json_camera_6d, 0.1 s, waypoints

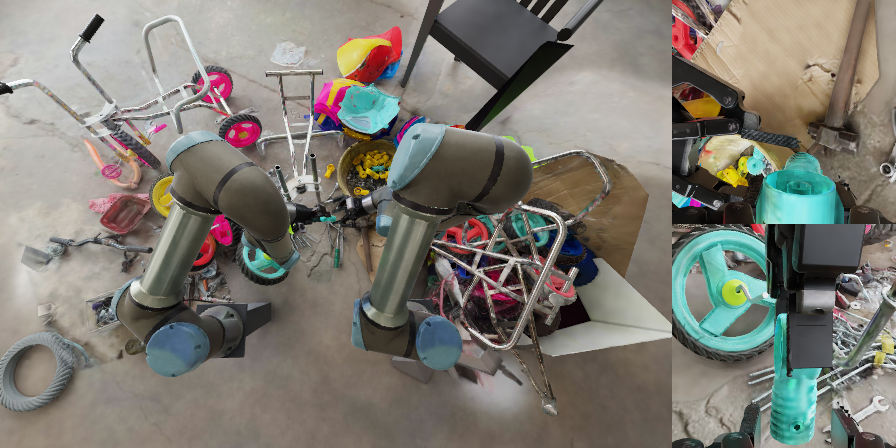R -1 -29 1019, -72 26 64, -14 -96 23, 44. L -48 -29 996, 69 7 72, -67 42 61, 42. Camera 1290, 1 -23 -97
{"right": {"position": [-0.001, -0.029, 1.019], "rotation": [-0.678, -0.072, -0.732, -0.141, -0.964, 0.226], "gripper": 0.044}, "left": {"position": [-0.048, -0.029, 0.996], "rotation": [0.260, 0.904, -0.340, -0.671, 0.423, 0.609], "gripper": 0.042}}

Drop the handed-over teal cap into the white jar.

{"right": {"position": [0.004, -0.032, 1.011], "rotation": [-0.677, -0.013, -0.735, -0.178, -0.967, 0.181], "gripper": 0.044}, "left": {"position": [-0.070, -0.032, 0.978], "rotation": [0.261, 0.903, -0.340, -0.672, 0.423, 0.608], "gripper": 0.001}}
